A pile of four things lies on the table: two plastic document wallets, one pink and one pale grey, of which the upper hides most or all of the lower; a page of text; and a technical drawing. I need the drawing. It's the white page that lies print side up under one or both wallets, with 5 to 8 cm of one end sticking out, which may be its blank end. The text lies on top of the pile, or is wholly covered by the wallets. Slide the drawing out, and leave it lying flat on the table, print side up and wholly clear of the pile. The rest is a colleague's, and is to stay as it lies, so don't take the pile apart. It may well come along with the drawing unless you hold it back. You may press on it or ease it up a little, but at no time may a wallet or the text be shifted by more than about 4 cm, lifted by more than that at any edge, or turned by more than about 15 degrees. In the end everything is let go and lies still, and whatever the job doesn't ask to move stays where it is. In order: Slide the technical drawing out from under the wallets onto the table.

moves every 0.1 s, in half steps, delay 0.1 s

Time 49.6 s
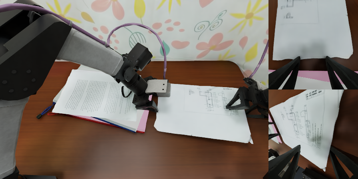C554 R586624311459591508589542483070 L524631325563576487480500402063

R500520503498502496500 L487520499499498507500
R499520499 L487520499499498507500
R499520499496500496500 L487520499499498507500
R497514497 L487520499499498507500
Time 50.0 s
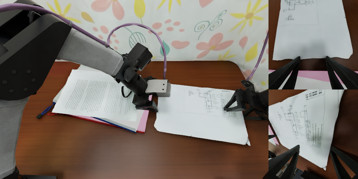C554 R586627311460591508590541482074 L524631325563576487480500402063

R498512496 L487520499499498507500
R497512492497502497500 L487520499499498507500
R497510492 L487520499499498507500
R497506494 L487520499497498509500
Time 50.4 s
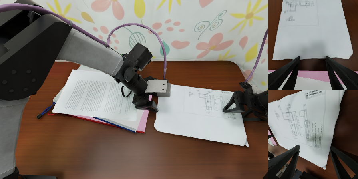C554 R586629310461592507590540482074 L524631325563576487480500402063

L487520499499498507500
L487520499499498507500
L487520499499498507500
L487520499499498507500
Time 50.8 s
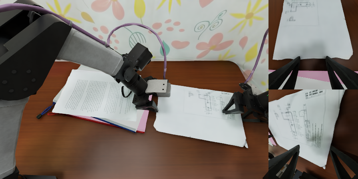C554 R586629311461592507590539482074 L524631325563576487480500402063

L487520499499498507500
L487520499499498507500
L487520499499498507500
L487520499497498509500
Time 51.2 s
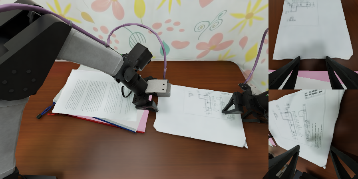C554 R586629310462592506590539481074 L524631325563576487480500402063

L487520499499498507500
L487520499499498507500
L487520499499498507500
R510498498498498496500 L487518499499498507500
R521498495497498489500 L487514499499498507500
R528496491494498483500 L487504499499498507500
R534494488492500479500 L487492499499498507500
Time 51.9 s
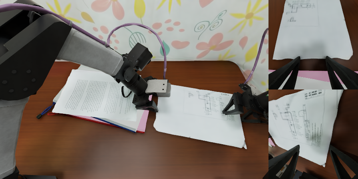C554 R587629310464593505591536481074 L524631325563576487480500402063

R529476487492500479500 L484470499499498507500
R525456485490502479500 L482446499497498509500
R515426493494502480500 L473416502497498509500
R508406497494502483500 L468390505500498506500
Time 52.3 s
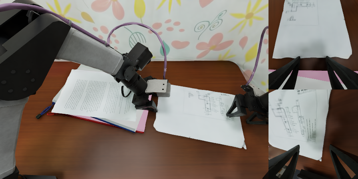C554 R590626308473596501594527480074 L522631324560579485481496402063

R502402504500500486500 L471370513
R496408510503500489500 L477356525510500490500
R497440503500500492500 L494372530514502486500
R500466497497502494500 L506396525515504484500
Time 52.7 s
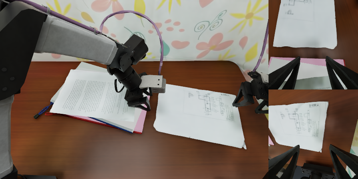C554 R589613311478598504596522483074 L515622323554582483484490402063

R505484491496504496500 L515418519515504484500
R507488496 L517426519515504484500
R508488500 L520426522518504481500
R509488503 L522424524518504481500
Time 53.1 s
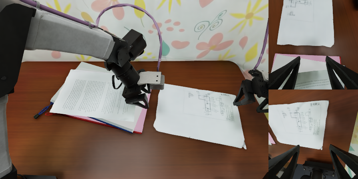C554 R588612309478598501596521481074 L514621323553583482484489402063

R507488504 L522428524518504481500
R506490506 L519442521512502484500
R504492504 L512466511507502490500
R501496501 L506492503
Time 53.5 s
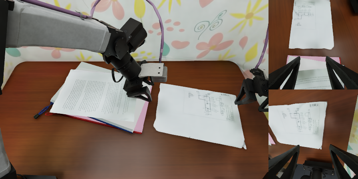C554 R589611310480598502596520481074 L516612326559580488482498402063

L501504499
L501506499
L501506499
L499506499
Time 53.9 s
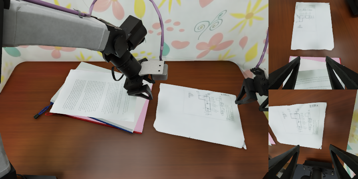C554 R589611310480598502596520481075 L517611326560579487482498402063

L499508499
L499508499
L499508499
L499508499
L499508499
L499508499
L499508499
L499508499
L499506499
L499506499
L499506499
L499504499
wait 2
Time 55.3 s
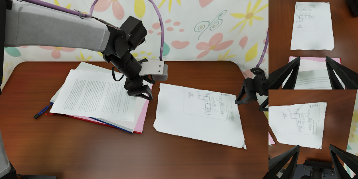C554 R589611310480598502596520481075 L517612326560579487482498402063

hold
hold
hold
hold
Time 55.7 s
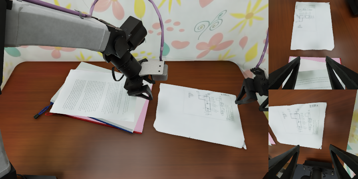C554 R589611310480598502596520481075 L517612326560579487482498402063

done
